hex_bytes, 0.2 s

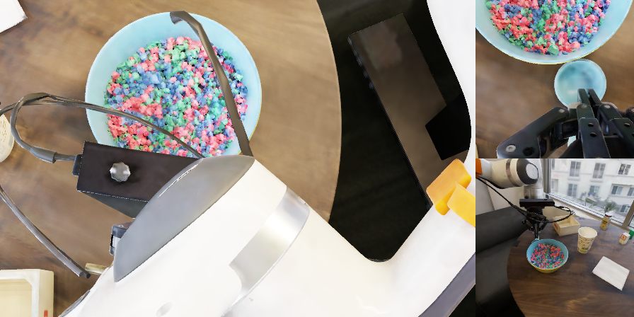R -44 752 78, 6 93 37, 99 0 -15, 5. Camera 816, 0 98 19, 100 0 0

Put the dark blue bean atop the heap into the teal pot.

82E7F68967E4802821FFF
